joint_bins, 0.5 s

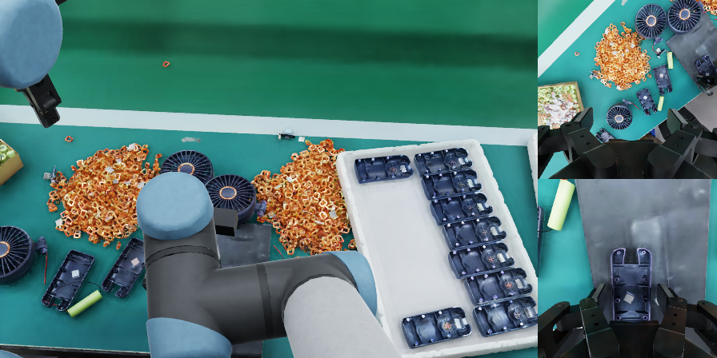R joints -168 -112 157 -135 -90 18, 184 -4 36, 0 0 -100, -10 -100 0, 56. L joints -201 -116 115 -89 -90 21, 333 194 302, -2 0 -100, -67 -75 1, 85. Camera -114 -116 838, 54 3 -84, 5 -100 0

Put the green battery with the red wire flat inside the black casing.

128 124 126 134 128 128 167 128 128 128 128 128 128 255
